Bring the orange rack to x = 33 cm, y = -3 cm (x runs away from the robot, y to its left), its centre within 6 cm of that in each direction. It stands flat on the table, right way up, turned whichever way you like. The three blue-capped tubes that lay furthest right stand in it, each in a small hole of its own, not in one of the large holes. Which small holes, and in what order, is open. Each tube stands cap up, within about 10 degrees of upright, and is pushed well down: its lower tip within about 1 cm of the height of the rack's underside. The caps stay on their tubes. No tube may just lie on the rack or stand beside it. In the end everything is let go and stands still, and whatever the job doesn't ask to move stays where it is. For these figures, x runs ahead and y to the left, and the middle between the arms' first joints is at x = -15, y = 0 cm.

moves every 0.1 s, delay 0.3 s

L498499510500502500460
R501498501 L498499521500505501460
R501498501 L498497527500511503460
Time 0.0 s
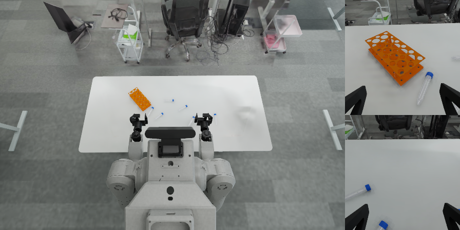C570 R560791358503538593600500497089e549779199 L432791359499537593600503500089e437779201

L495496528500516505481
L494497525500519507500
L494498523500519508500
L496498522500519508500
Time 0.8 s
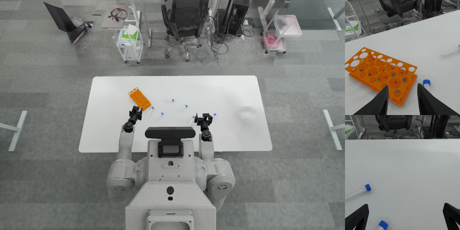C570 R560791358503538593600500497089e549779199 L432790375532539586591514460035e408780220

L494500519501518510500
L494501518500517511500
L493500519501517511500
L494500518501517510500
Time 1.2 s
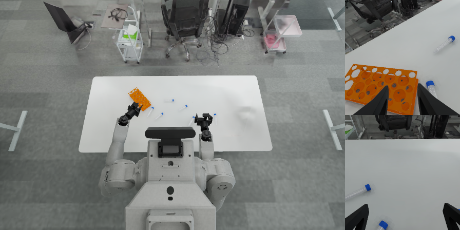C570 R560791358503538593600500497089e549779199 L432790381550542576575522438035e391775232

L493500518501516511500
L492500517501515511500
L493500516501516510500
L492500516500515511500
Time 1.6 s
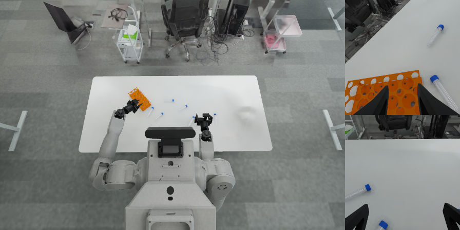C570 R560791358503538593600500497089e549779199 L432791387561550562554531422035e380769246

L492500516500514511500
L493499516501515510500
L493500516501515510500
L492501515500514511500
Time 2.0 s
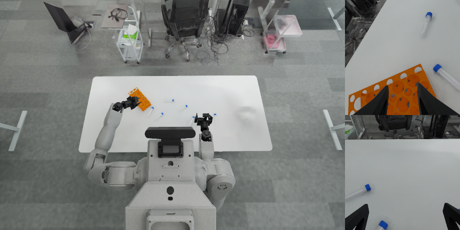C570 R560791358503538593600500497089e549779199 L431793391566559547531537412035e374763259

L493500514500514511500
L493499514500514511500
L493500515500514511500
L494501514500514511500
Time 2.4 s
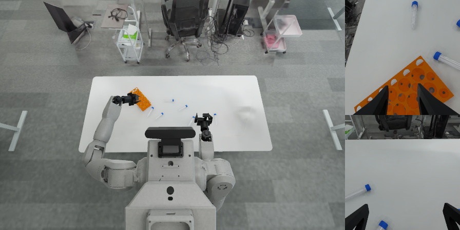C570 R560791358503538593600500497089e549779199 L430794395566568532505539408035e372759271

L494501514500514511500
L495501513499515511500
L496502513499515511500
L498502513499515511500
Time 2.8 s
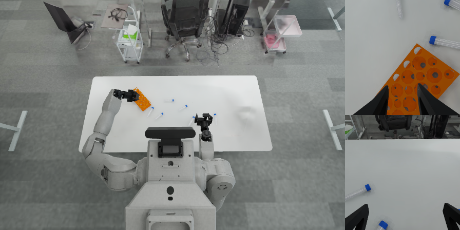C570 R560791358503538593600500497089e549779199 L427796399560578518480536409035e373755283

L499502512498515511500
L498503512498515511500
L498502512498515511500
L498503511498514512500
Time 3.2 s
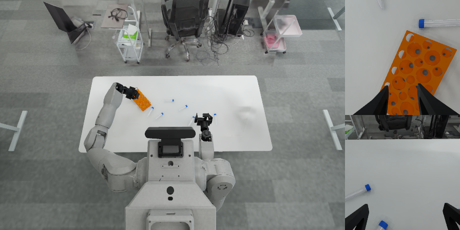C570 R560791358503538593600500497089e549779199 L425799402549587503455528415035e376751294

L499504510497514512500e508483528
L500505509497514511500e507481527
L495503510497515511500
L494504512498513510500
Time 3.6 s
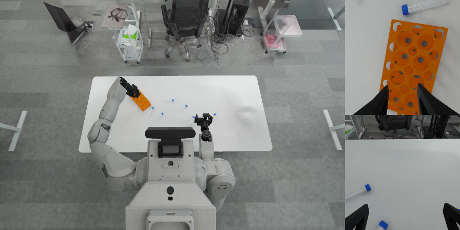C570 R560791358503538593600500497089e549779199 L424802404533594491435516426035e381748304

L497508511498510509500
L501510505498507506500e503485516
L504510502499503502500e497484511
L498506502
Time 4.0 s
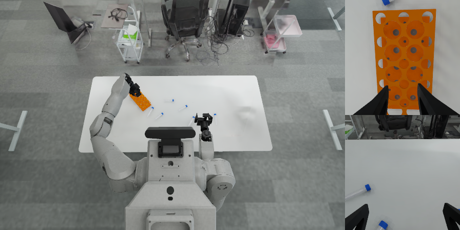C570 R560791358503538593600500497089e549779199 L421804408517597483421503439035e384743312

L490501505
L491505503
L497507502e497491505
L499508500e496490505
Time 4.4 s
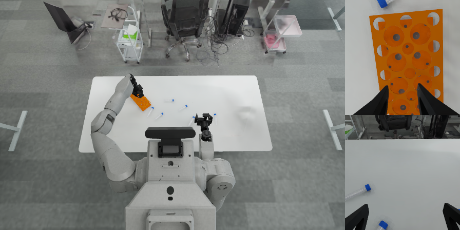C570 R560791358503538593600500497089e549779199 L424809407515597480419501442035e385740315

L497503502
L496497505
L497499502
hold
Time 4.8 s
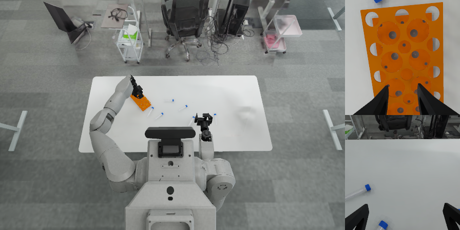C570 R560791358503538593600500497089e549779199 L424812407515597480418501442035e385738316

L498501501
hold
hold
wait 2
L498507499
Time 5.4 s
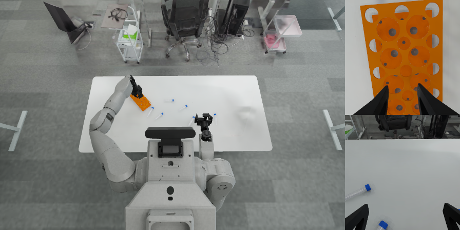C570 R560791358503538593600500497089e549779199 L424812407515597481419501442035e385738316

L497512498
L496514497
L497511498
L499511497e499496502
L501510498e500496503
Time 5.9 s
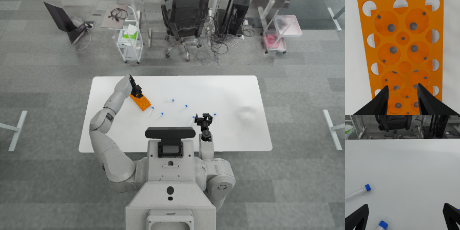C570 R560791358503538593600500497089e549779199 L422813408515597482419502441035e385738316

L500507499
L499504502
L501505502
L500505500
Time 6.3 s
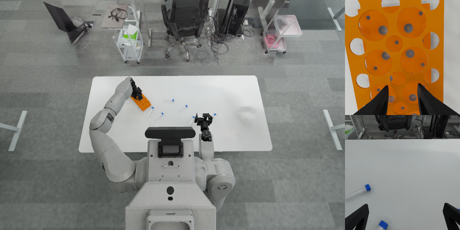C570 R560791358503538593600500497089e549779199 L421819406514597480419500441035e385738316

L502503500
L502502500
hold
L501501499
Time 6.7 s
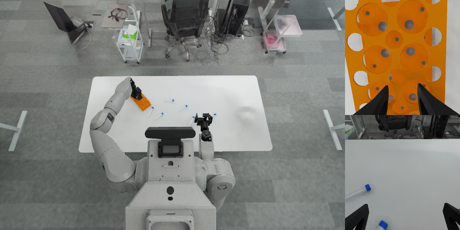C570 R560791358503538593600500497089e549779199 L421820407515597481419501441035e385738316

L501501499
hold
L501501500500501501472
L501500500500501500472
L501499500500500500484
L500500500500500500491
L499489500500500500491
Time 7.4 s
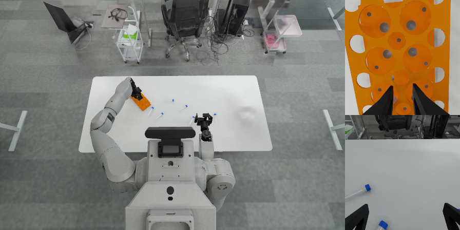C570 R560791358503538593600500497089e549779199 L421820407514597481419500442017e385738317

L500478500500500500491
L508471495502500500490
L512465495504499500490e477483493
L519471489506498500490e475486488
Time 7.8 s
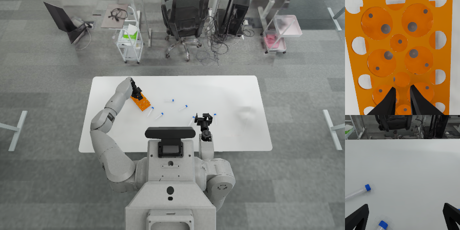C570 R560791358503538593600500497089e549779199 L423818406514597480418500442017e384737316

L522477486509497501490
L526482484509497500490
L527492478507497500490
L528495478507496500490
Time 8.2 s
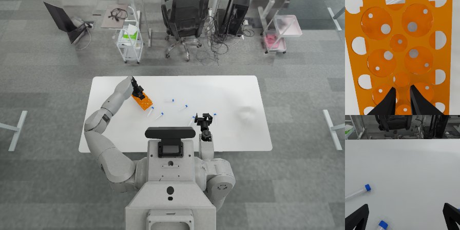C570 R560791358503538593600500497089e549779199 L430806403514598490421505440017e377734313

L528496478507496499490
L519496485504498499490
L519497486503496499490
L523497485505493498490
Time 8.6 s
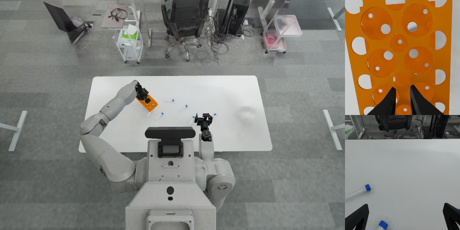C570 R560791358503538593600500497089e549779199 L442804395515599500424512436017e372734308

L530495481506493497490
L522497485503496498490
L520501485502495498490
L524502484502491498490
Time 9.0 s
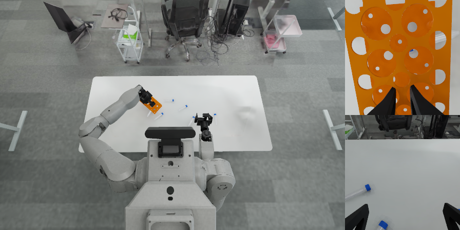C570 R560791358503538593600500497089e549779199 L452802389517598508430518431017e371736304

L531500479503490497490e506517490
L524498485502494497490e505514493
L526502483500493496490
L528505480499488496490
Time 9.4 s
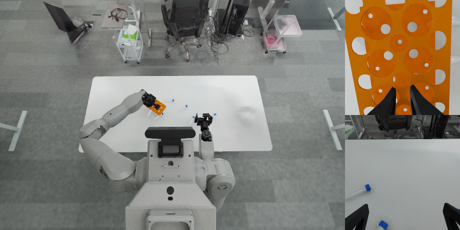C570 R560791358503538593600500497089e549779199 L459802383518598513439521424017e371739302

L529502482500488496490
L533501480499488495490
L534503479497485495490
L523502486498489497490
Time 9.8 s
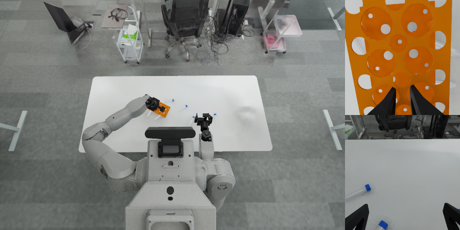C570 R560791358503538593600500497089e549779199 L469803376520597516452524416017e374745299

L523503486497490497490
L524503485496486496490
L525502485495484496490
L526503484495486496490e522525490
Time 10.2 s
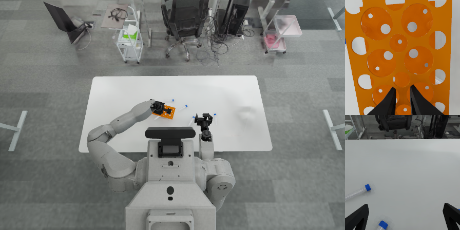C570 R560791358503538593600500497089e549779199 L479806369521597516468522408017e379751297

L523503486495488496490e522524488
L520506486495489497490
L517507485494490498490
L515505489495490498490
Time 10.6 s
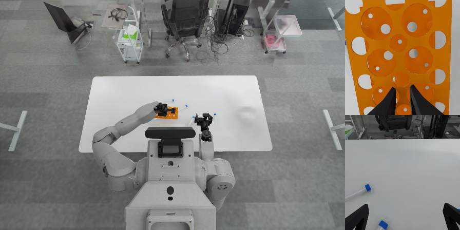C570 R560791358503538593600500497089e549779199 L486805366522596516491518402017e385758295

L514503492496490498490e547546461
L515504493496488497490e561552451
L520511481492487497490e568551448
L522514477491487497490e573546447
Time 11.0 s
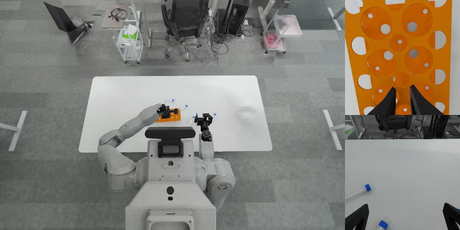C570 R560791358503538593600500497089e549779199 L490806364521597515504514401017e395767288

L525515478491486497490e577541447
L525515479491485497490e580534449
L522519482493489497490e568525456
L519520485495492497490e556517463
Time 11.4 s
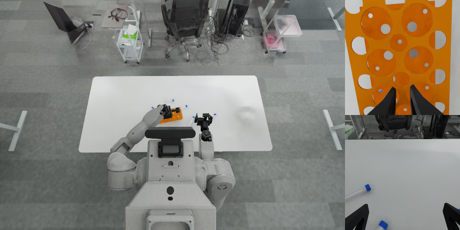C570 R560791358503538593600500497089e549779199 L494809359521597511516507402017e412780276

L516520487496495498490e543511470
L512514489496499498490
L507509493
L499506501e522503487
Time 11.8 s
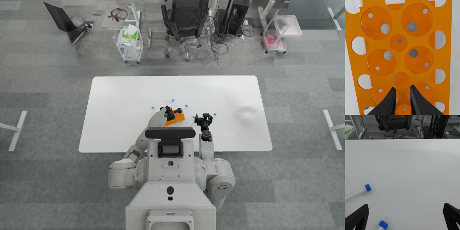C570 R560791358503538593600500497089e549779199 L499814357522597509528503404017e429787264

L498505504e528503485
L505506500
L513508491
L504506496e518501489
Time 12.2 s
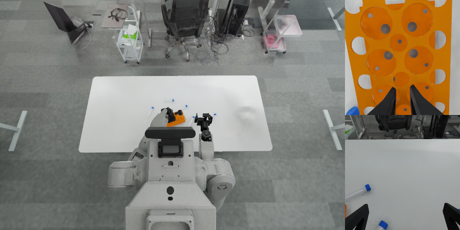C570 R560791358503538593600500497089e549779199 L497818358520597509529503404017e437788259

L499503500e516501491
hold
L506500496
L502500498
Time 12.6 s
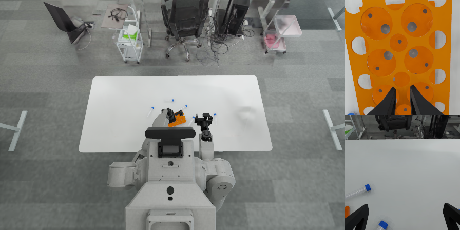C570 R560791358503538593600500497089e549779199 L499820356522597508528501404017e443788255

hold
hold
R493503508499498500460 L501500499500500500520
R487505515499496499460 L501500499500500500520
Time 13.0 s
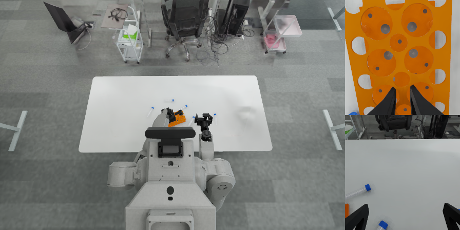C570 R560791358503538593600500497089e549779199 L500820356523597507527501404017e445789255

R483505522497490498468 L500499499500500500515
R482505524496484497488 L500497500e513500495
R487504523496481495500 L500494500e515500495
R490504522496481495500 L503490500
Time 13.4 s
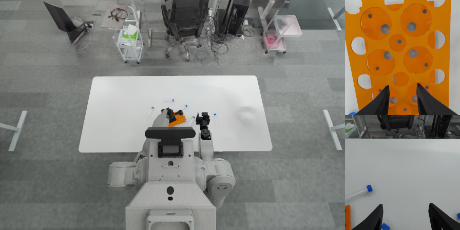C570 R555793362497540592600500503044e554781204 L500820355523597507527501404034e446788254

R489505520496481496500 L503481500
R487505519497480497500 L500476502
R490505518497481497500 L494473500505500496500e503500492
R493505518497481496500 L488472497508501491500e499501480
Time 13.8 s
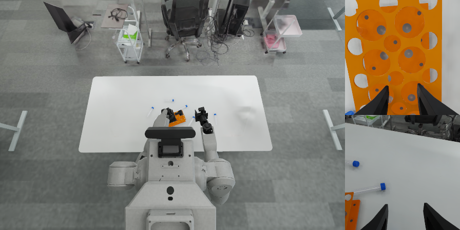C570 R549795370475546585595496530043e570783216 L501817353523597505527498404034e448788253

R492504517498481496500 L485480491508501487500
R492503516498481497500 L488490487507502486500
R493503516499481497500 L487495487507502485500
R493503515499481497500 L486494487507502485500e479499469
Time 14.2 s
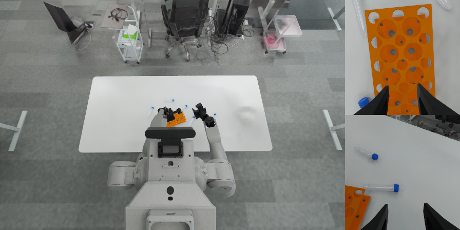C570 R543798376454551572583495556043e586781229 L498805354535593514526505403034e448789248

R495503515499482497500 L485493486507501485500e474498469
R495503515499482497500 L482494484507502486500
R495503514499482497500 L477494486507500486500
R496502513500483497500 L482494482506500484500
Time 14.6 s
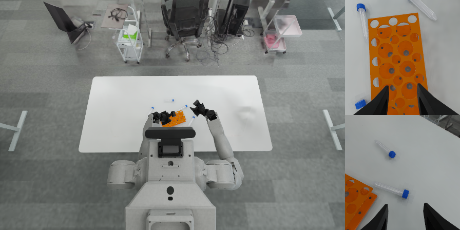C570 R539801380438555555564495577043e598777244 L495802348557580519523507403034e445788235

R497501514500483498500 L486492479506500483500e494493464
R496503513500483497500 L483492479506499483500e492492465
R496503513500483497500 L476492476504499484500
R496502512500483497500 L471493475503497485500
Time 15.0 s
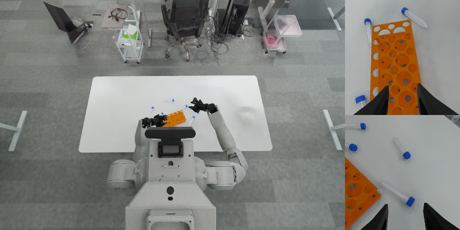C570 R535803383427557539545496589043e604773257 L487799344571565527525512404034e441787224

R499500510501491498500 L485496483502498491500
R499500510501491498500 L488496483501497493500e496492477
R496505505500487499500 L485491479501496490500e494489473
R496504506500489498500 L482492482501496492500
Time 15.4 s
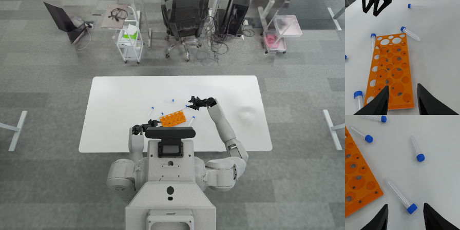C570 R532805386422560519521496598043e605769271 L475795334583545532531511406034e439783210

R497500509501489499500 L478499478499495495500
R494502507500485498500 L480496476499494494500
R494503507500489498500 L484495482499495496500e495488476
R493501508500488499500 L485496481498494497500e494485473
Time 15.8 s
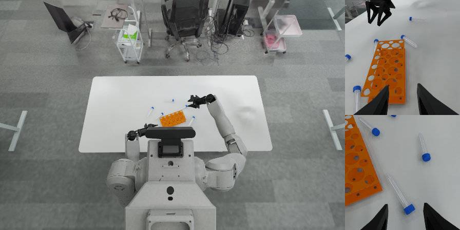C570 R532807387421562506504496600043e603767279 L470792327586535537537508407034e439779200

R494504505500484499500 L482494476497493498500
R496504507500489498500 L484495483498494499500
R493501507501489499500 L484496480497493501500
R494504504500485498500 L485495478497490500500e506477468
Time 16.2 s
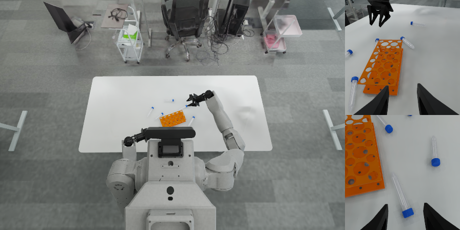C570 R531811388424564489484498599043e600765288 L462789320585530544545504411034e439773190

R496506504500489498500e494488523 L486494484498492500500e502481474
R493504506501490499500e495488522 L488499480496494502500
R497505505501489499500 L487499484497493503500
R502507507501491498500 L487496486498493503500
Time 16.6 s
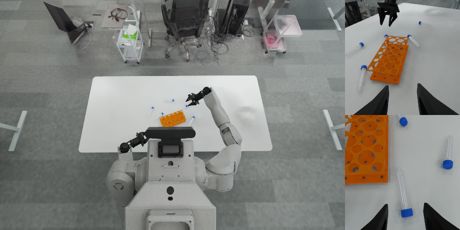C570 R529813389429566476468499595043e596762297 L456786312579531553555501416034e441767180

R498505505501494499500 L493498487498495502500
R495507501500496500500e499492511 L494499491499497501500
R495509499e503492509 L494500493e498491491
R500508502 L494500494500498501500e496493492
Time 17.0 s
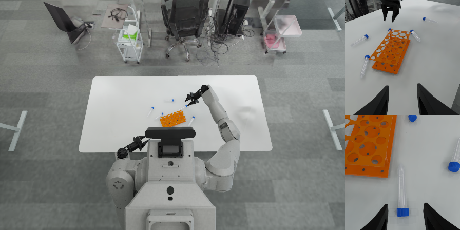C570 R529815390432567470458498591043e594759303 L452785308575535556560501420034e442761173

R505504505 L495499495
R504505504 L495498494
R501507501 L495499494499499501500
R499508501e503494505 L496499495
